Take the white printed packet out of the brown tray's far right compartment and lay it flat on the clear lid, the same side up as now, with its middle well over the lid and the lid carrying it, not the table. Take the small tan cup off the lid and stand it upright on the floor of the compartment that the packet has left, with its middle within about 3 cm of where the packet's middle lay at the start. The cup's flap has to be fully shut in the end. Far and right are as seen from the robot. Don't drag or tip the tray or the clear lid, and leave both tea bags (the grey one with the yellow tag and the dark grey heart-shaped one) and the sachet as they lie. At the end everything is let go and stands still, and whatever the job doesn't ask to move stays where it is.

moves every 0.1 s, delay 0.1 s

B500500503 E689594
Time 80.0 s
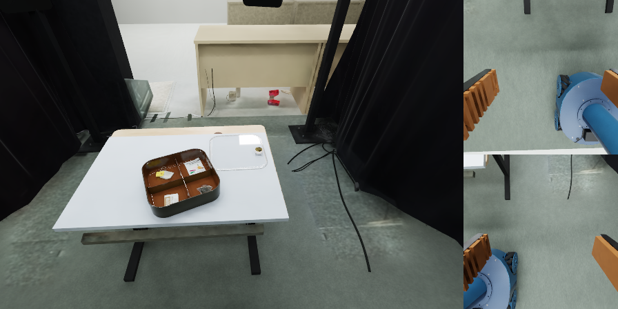C540 R621556271499589546600501501068 L392579288503598518600496504068 E504543

L501502499 E690594
E645550
E577511
E521501
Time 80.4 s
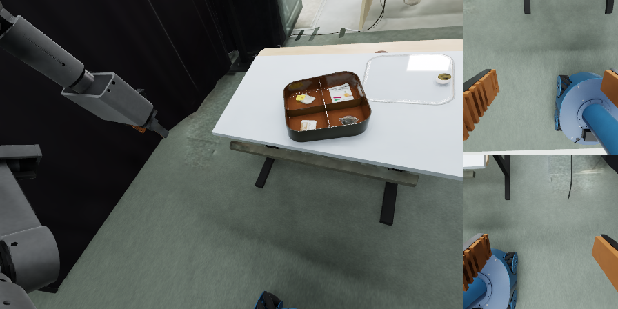C549 R621552203523589541586501450068 L432575334512598514588496453068 E534559

hold
hold
B505500495
B510500489
B515499484
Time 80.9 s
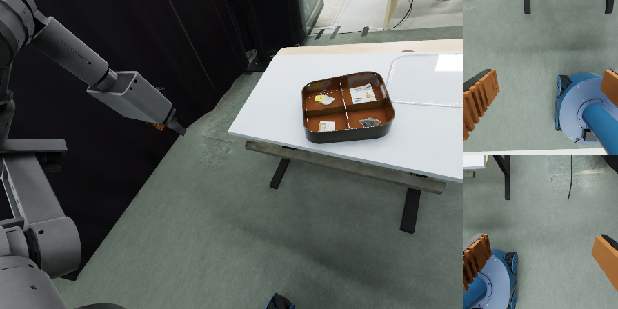C548 R619552198524589540585501447068 L435575336512598513586496450068 E538559

B518499483
B519499481
B519499481
B519499481
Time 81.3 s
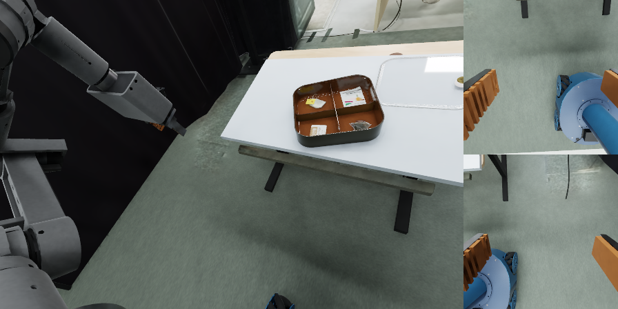C548 R619552198524589540585501447068 L435575336512598513586496450068 E538559

B519499481
B519498481
B519498480
B519498480
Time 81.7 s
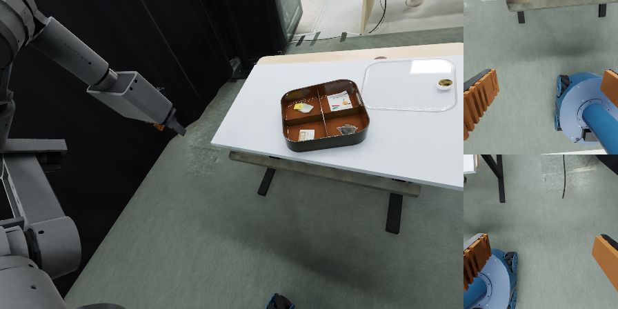C548 R619552198524589540585501447068 L435575336512598513586496450068 E538559

B519498480
B519499480
B519499481
B518499481
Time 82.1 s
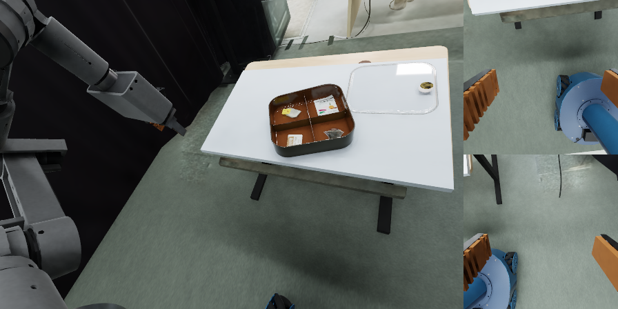C548 R619552198524589540585501447068 L435575336512598513586496450068 E538559

B518499481
B519498481
B519498481
B519498480
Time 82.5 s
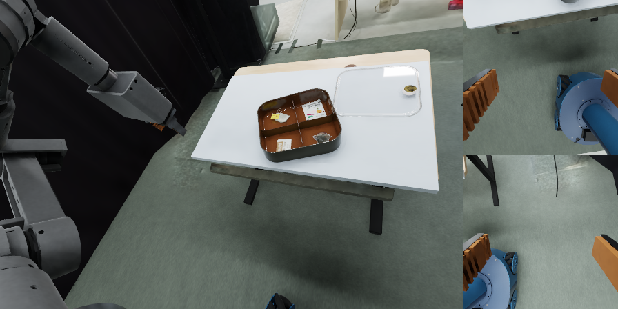C548 R619552198524589540585501447068 L435575336512598513586496450068 E538559

B519499480
B519499480
B519499481
B519499481
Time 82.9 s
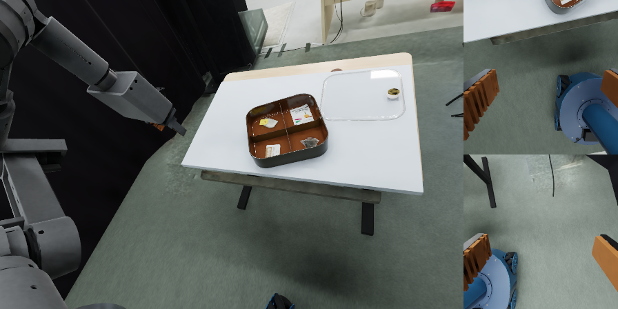C548 R619552198524589540585501447068 L435575336512598513586496450068 E538559

B519499481
B519499480
B519498480
B519498480
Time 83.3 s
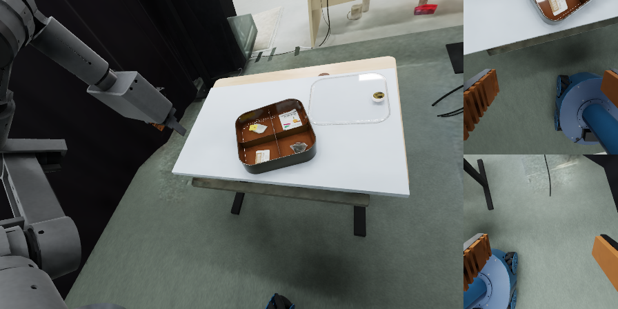C548 R619552198524589540585501447068 L435575336512598513586496450068 E538559

B519498480
B519499481
B519499481
B519499481
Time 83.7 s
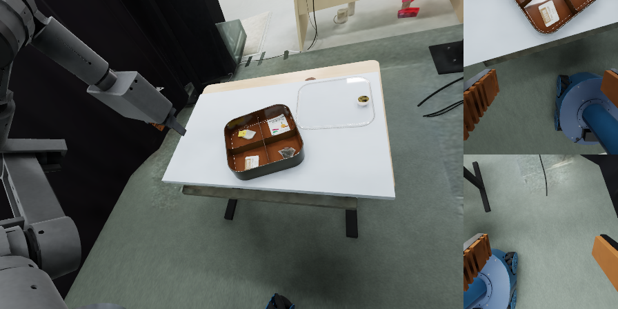C548 R619552198524589540585501447068 L435575336512598513586496450068 E538559

B519499481
B519499481
B519499480
B519499480
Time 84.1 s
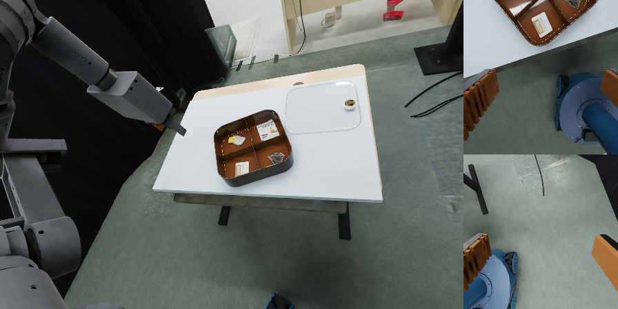C548 R619552198524589540585501447068 L435575336512598513586496450068 E538559

B519499480
B519499481
B519499481
B519499481
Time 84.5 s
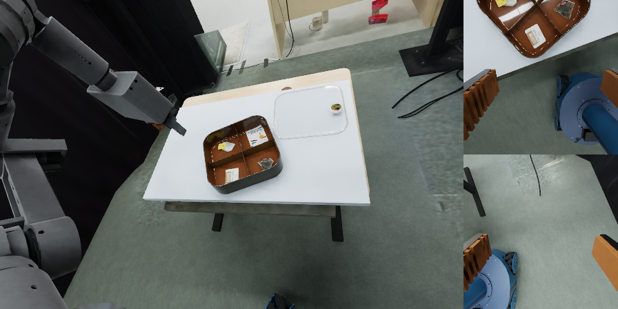C548 R619552198524589540585501447068 L435575336512598513586496450068 E538559

B519499481
B519499480
B519498480
B519498480
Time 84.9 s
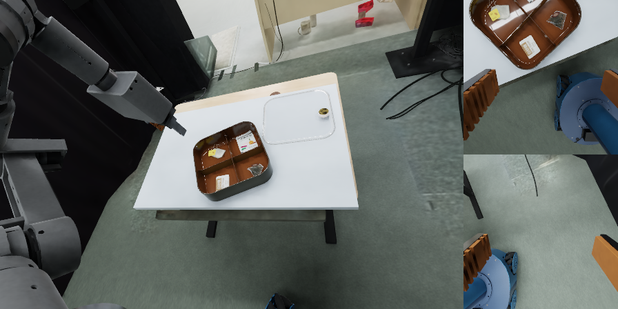C548 R619552198524589540585501447068 L435575336512598513586496450068 E538559

B519499481
B519499481
B519499481
B519499481
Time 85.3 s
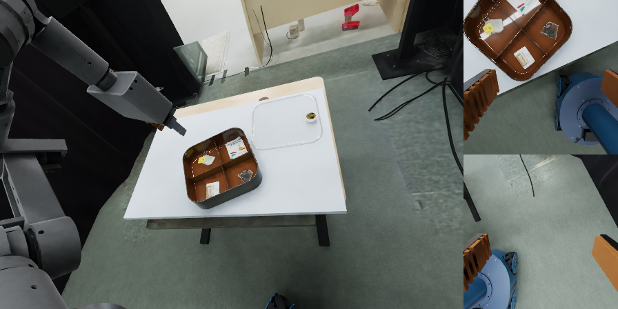C548 R619552198524589540585501447068 L435575336512598513586496450068 E538559

B519499480
B519499480
B519499480
B519499480
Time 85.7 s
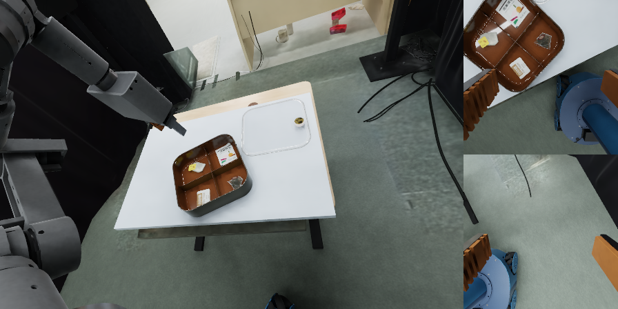C548 R619552198524589540585501447068 L435575336512598513586496450068 E538559

B519499481
B519499481
B519499481
B519499481
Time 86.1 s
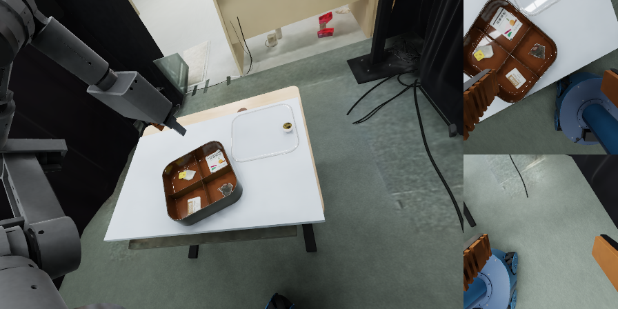C548 R619552198524589540585501447068 L435575336512598513586496450068 E538559

B519499480
B519499480
B519499480
B519499481
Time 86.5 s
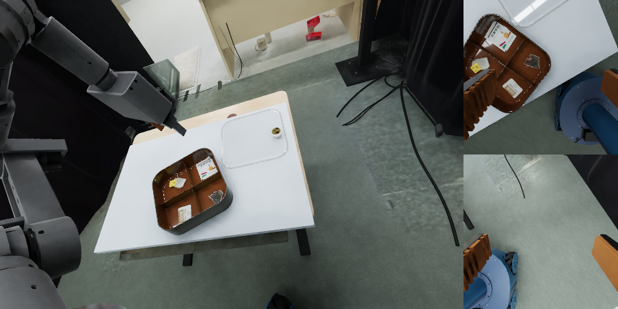C548 R619552198524589540585501447068 L435575336512598513586496450068 E538559

B519499481
B519499481
B519499481
B519499480
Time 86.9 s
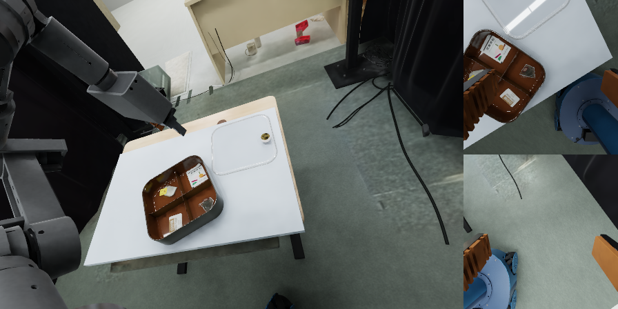C548 R619552198524589540585501447068 L435575336512598513586496450068 E538559

B519499480
B520499480
B520499480
B519500481
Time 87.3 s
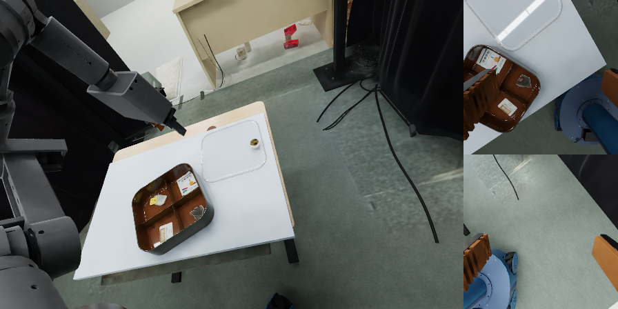C548 R619552198524589540585501447068 L435575336512598513586496450068 E538559

B519500481
B519500481
B519499481
B519499481
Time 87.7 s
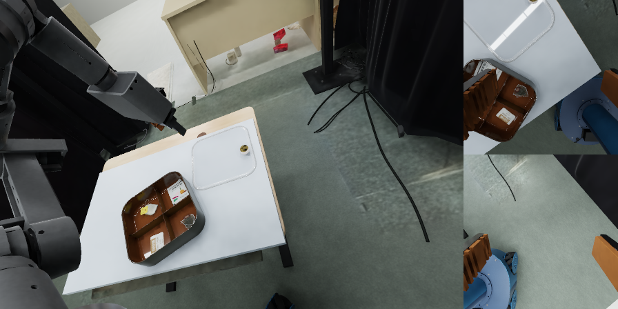C548 R619552198524589540585501447068 L435575336512598513586496450068 E538559

B519499480
B519499480
B519499480
B514500486
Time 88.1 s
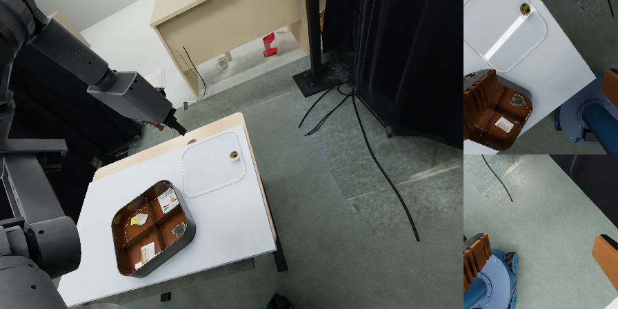C548 R619552198524589540585501447068 L435575336512598513586496450068 E538559

B509500491
hold
hold
hold
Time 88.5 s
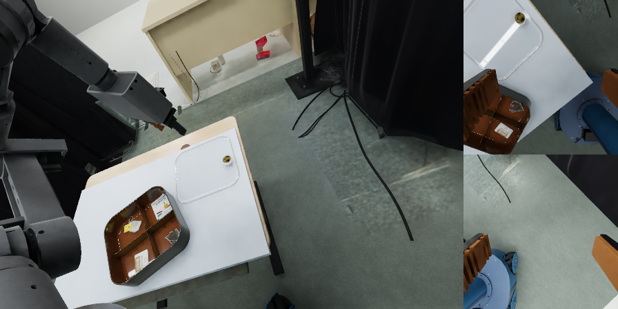C548 R619552198524589540585501447068 L435575336512598513586496450068 E538559

hold
hold
L500503502499499499500
L498513504497495498500
L496526506493490496500
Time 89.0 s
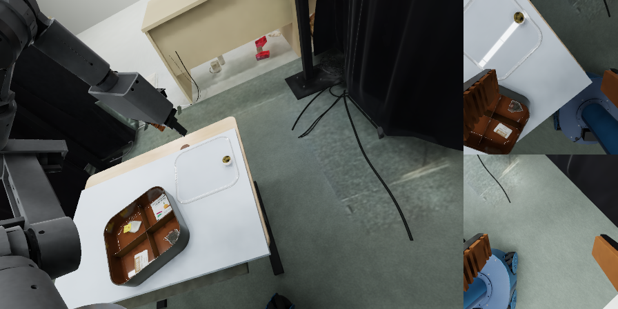C548 R619552198524589540585501447068 L435577336513598512587495451068 E538559

L491539509491486494500
L484549510489482494500
L475557510489477495500
L465563508490474497500
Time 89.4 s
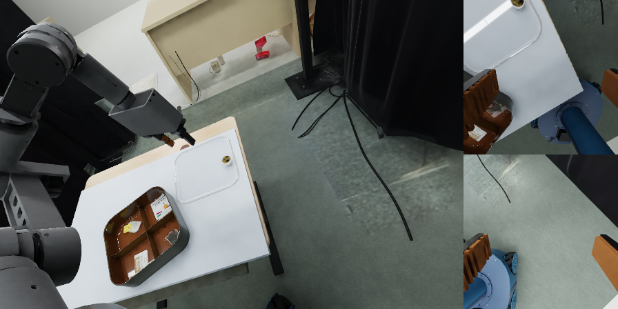C548 R619552198524589540585501447068 L431594340519598502595482474068 E538559

L453564505491473499500
L441564499492472502500
L430560494494472505500
L425551490496475508500
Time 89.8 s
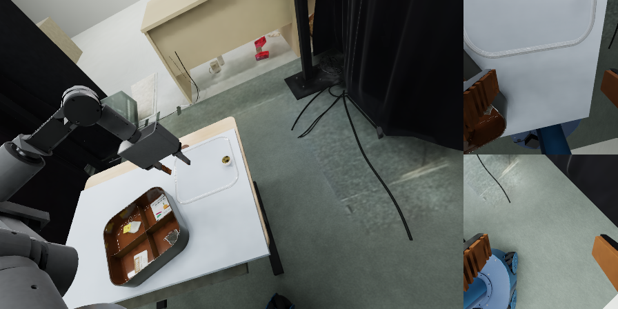C548 R619552198524589540585501447068 L409621342520598498597481516068 E538559

L421543486497477510500
L426532483499481511500
L436521483500485510500
L450512486500489508500
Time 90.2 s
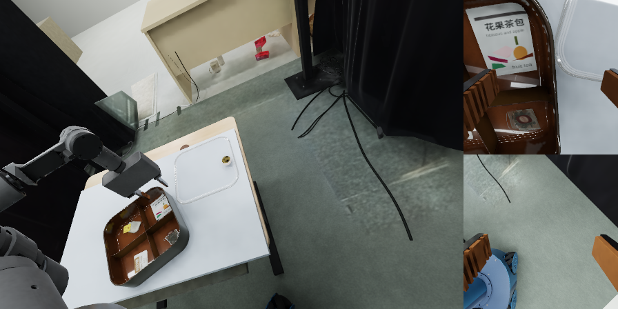C548 R619552198524589540585501447068 L378638336506600499588495546068 E538559

L470506492500494505500
L489502497
L498500499
hold
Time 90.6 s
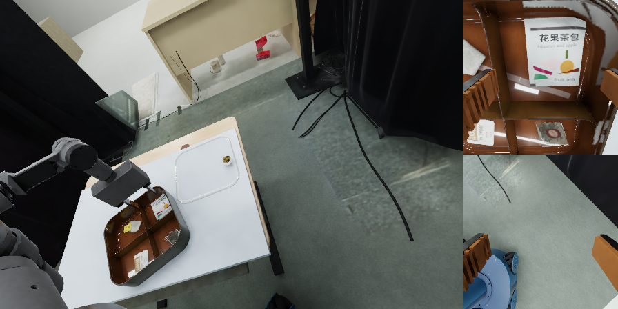C548 R619552198524589540585501447068 L368640333500600500585500553068 E538559

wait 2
L500505501
L501517503
L504531502501499501500
L506539498
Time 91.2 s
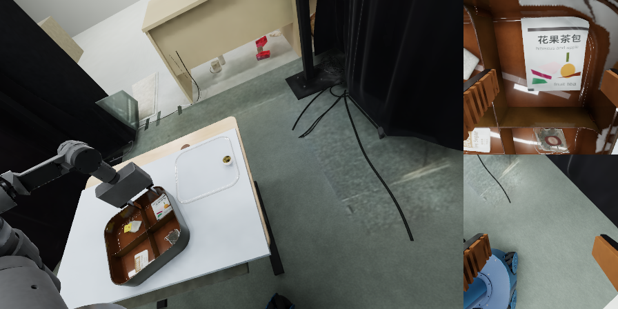C548 R619552198524589540585501447068 L369645334500600500584500554068 E538559

L506538494499500499500
L504526494
L502511497
L501502499
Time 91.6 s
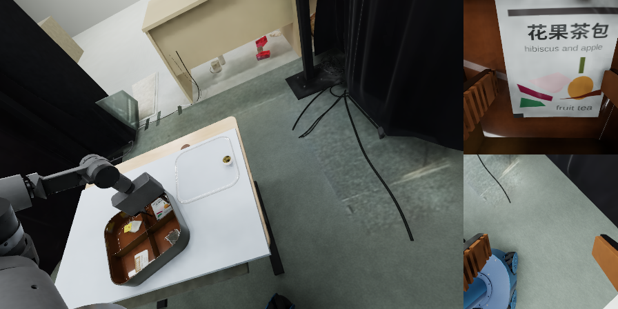C548 R619552198524589540585501447068 L370658332500600500584500554068 E538559

hold
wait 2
L500502500
L500504500
L500503500
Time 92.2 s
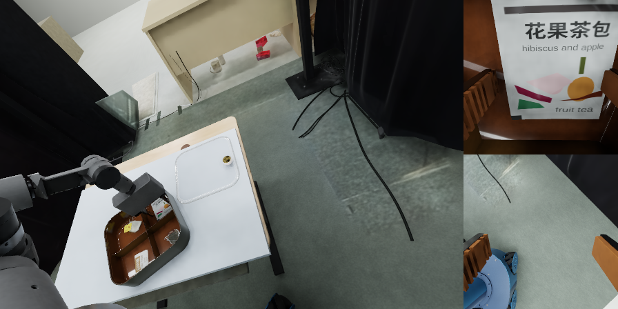C548 R619552198524589540585501447068 L371659332500600500584500554068 E538559

L500502500
L500502500
hold
L500500500500500500494
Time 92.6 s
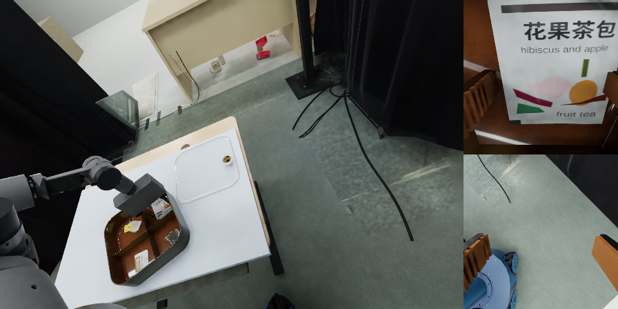C548 R619552198524589540585501447068 L371660332500600500584500554068 E538559

L500500500500500500494
L500500500500500500489
L500500500500500500489
L500500500500500500489
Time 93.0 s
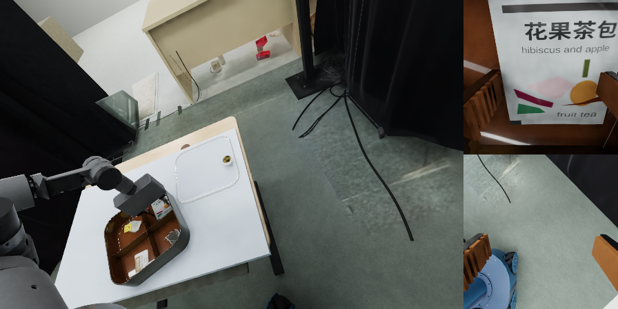C548 R619552198524589540585501447068 L371660332500600500584500554057 E538559

L500500500500500500489
L500500500500500500489
L500500500500500500489
L500500500500500500489
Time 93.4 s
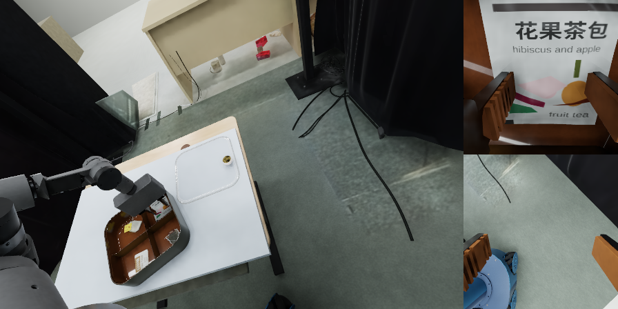C548 R619552198524589540585501447068 L371660332500600500584500554043 E538559

L500500500500500500489
L500500500500500500489
L500500500500500500494
L500500500500500500494
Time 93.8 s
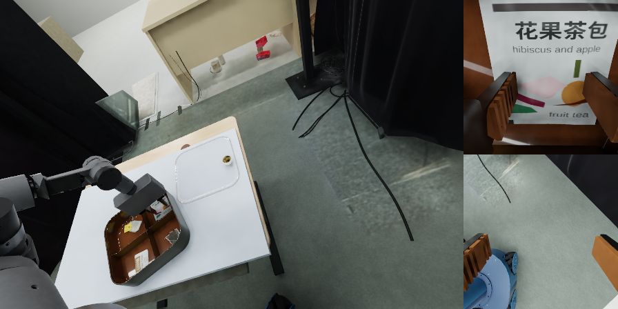C548 R619552198524589540585501447068 L371660332500600500584500554041 E538559

L500491500500500500494
L500481500500500500504
L499470501
L500462501
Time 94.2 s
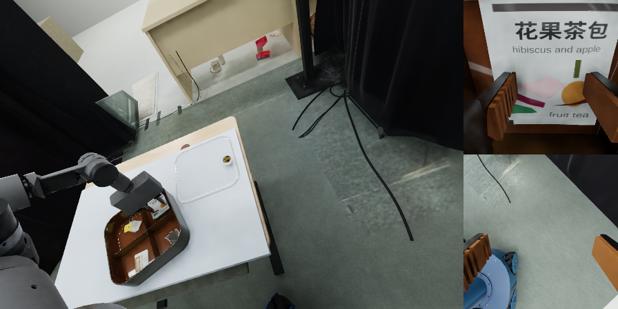C548 R619552198524589540585501447068 L370654333500600500584500554041 E538559

L500458501
L500456500
L500459500
L500464501
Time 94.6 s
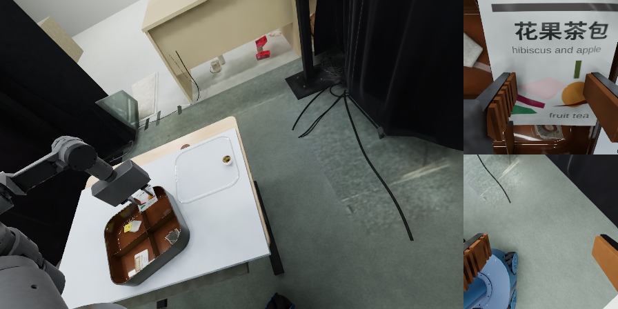C548 R619552198524589540585501447068 L370637332500600500584500554041 E538559

L500474501
L500483501
L500492500
hold
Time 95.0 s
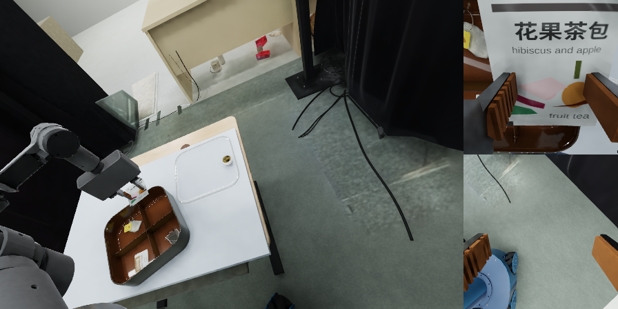C548 R619552198524589540585501447068 L370627333500600500584500555041 E538559

hold
hold
L501501503
L505505511
L511509521501500501500
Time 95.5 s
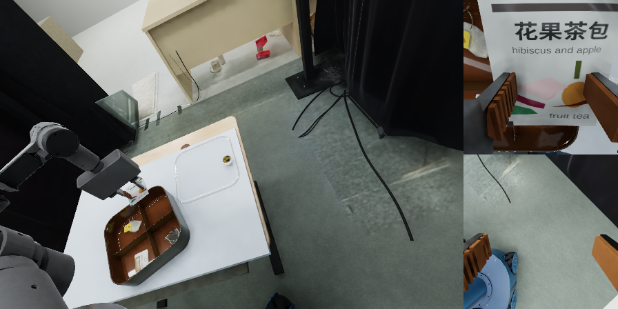C548 R619552198524589540585501447068 L371627333500600500584500554041 E538559

L518514529501500502500
L527520533
L536526533
L542530530
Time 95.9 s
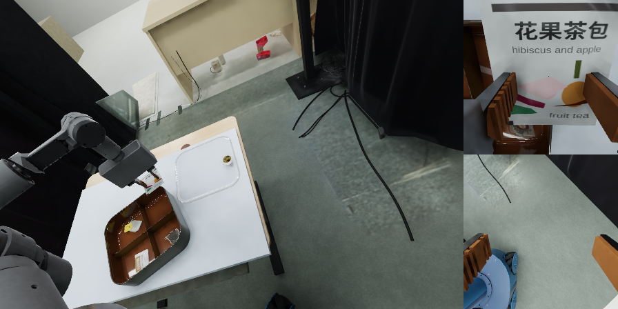C548 R619552198524589540584501447068 L380634346499600501584501555041 E538559

L546533525
L548533518
L545530511499501499500
L536524505
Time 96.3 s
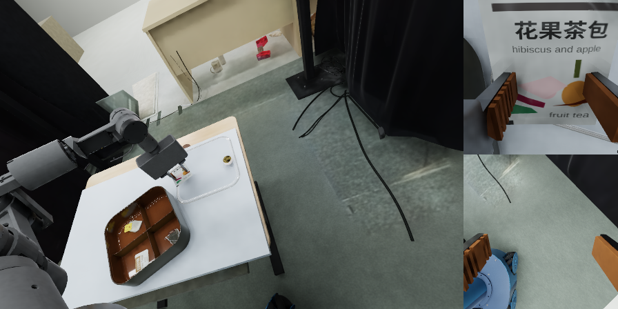C548 R619552198524589540584501446068 L399647356499600500584501555041 E538559

L521515502499501499500
L508506500
L502501500
hold
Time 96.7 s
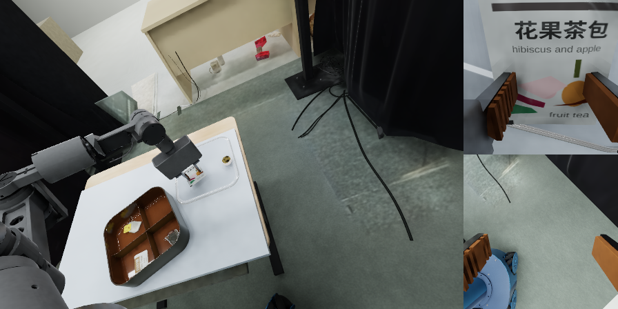C548 R619552198524589540584501446068 L406652357500600500584500554041 E538559

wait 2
L500505500
L500510500
L500511500
L500509500
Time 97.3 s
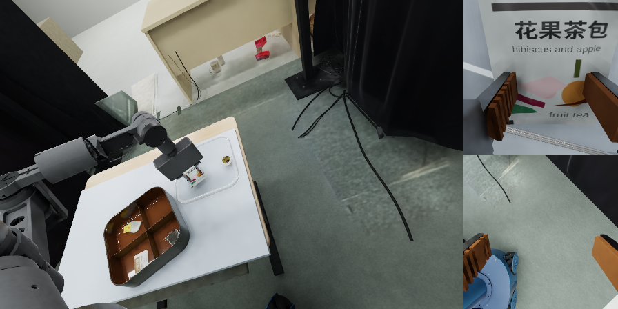C548 R619552198524589540584501446068 L406655357500600499584500554041 E538559

L500506500
L500506500
L500505500
L500503500
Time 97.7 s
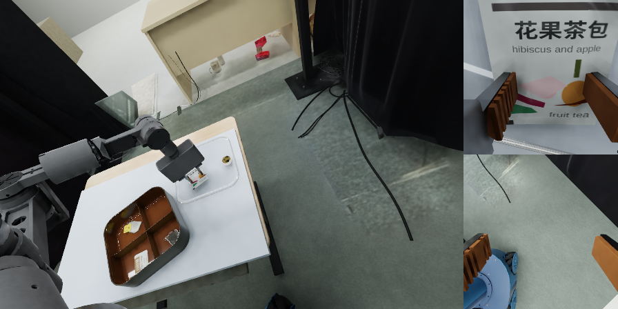C548 R619552198524589540584501446068 L406658357500600499584500554041 E538559

L500501500500500500528
L500500500500500500528
L500500500500500500509
hold
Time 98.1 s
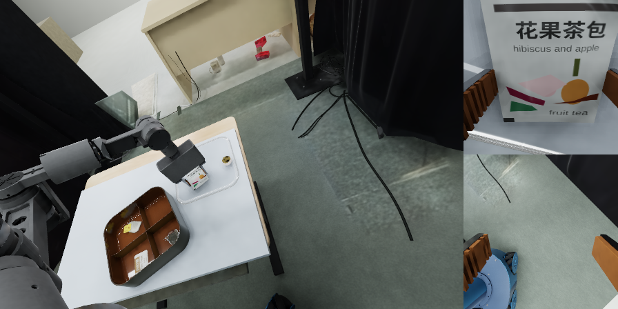C548 R619552198524589540584501446068 L406658357500600499584500554069 E538559

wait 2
L500492500
L500483500
L500483501
L500486500
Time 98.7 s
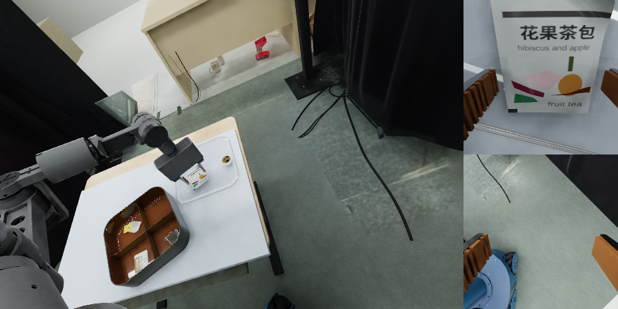C548 R619552198524589540584501446068 L406655357500600500584500554069 E538559

L500492500
L500498500
hold
hold
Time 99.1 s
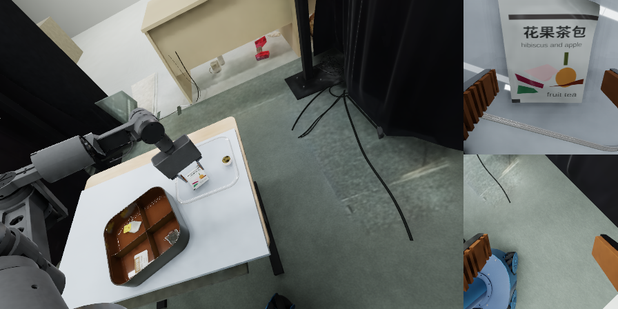C548 R619552198524589540584501446068 L406652357500600500584500554069 E538559

L503500503
L513501510
L527503518
L538503522
L546502522
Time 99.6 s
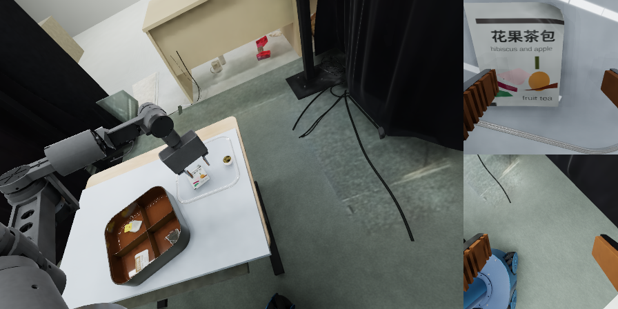C548 R619552198524589540584501446068 L413652362500600500584500554069 E538559

L549501519
L548500515
L540499510
L525498505
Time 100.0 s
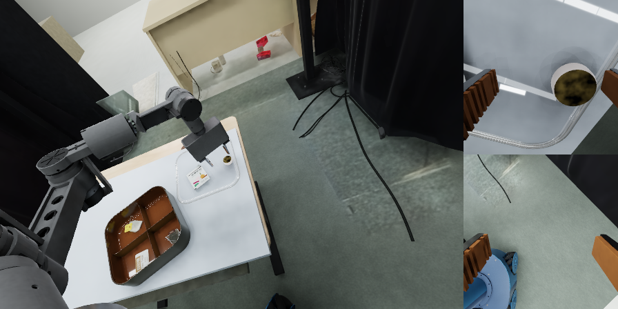C548 R619552198524589540584501446068 L432653370500600500584500554069 E538559

L510499502
hold
hold
hold
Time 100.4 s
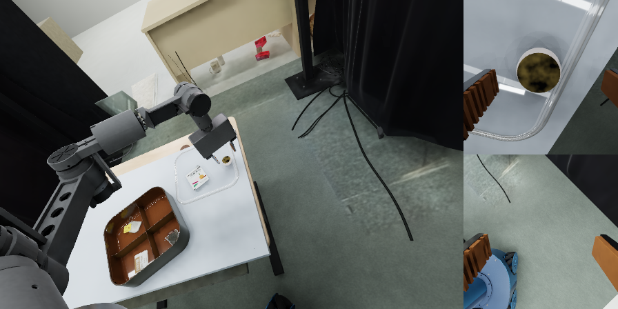C548 R619552198524589540584501446068 L437652371500600500584500554069 E538559

hold
L497504497500500500495
L495508495500500500495
L496512497500500500493
L499513499500500500493
L500508499500500500493
